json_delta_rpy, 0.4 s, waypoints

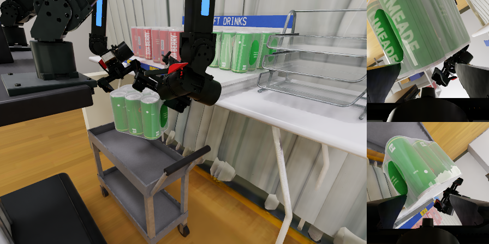R 239 -187 3, 10 88 -46, -75 37 55, 86. L 235 -39 2, -15 -93 -34, 84 -30 45, 86. Camera -86 -667 205, 61 65 -45, 73 -68 2

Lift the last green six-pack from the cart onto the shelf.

{"right": {"position": {"x": -25.2, "y": 19.8, "z": 61.6}, "rotation": {"roll": 7.9, "pitch": 7.5, "yaw": -1.3}}, "left": {"position": {"x": 18.3, "y": -24.9, "z": 69.0}, "rotation": {"roll": -5.6, "pitch": -7.8, "yaw": -1.8}}}
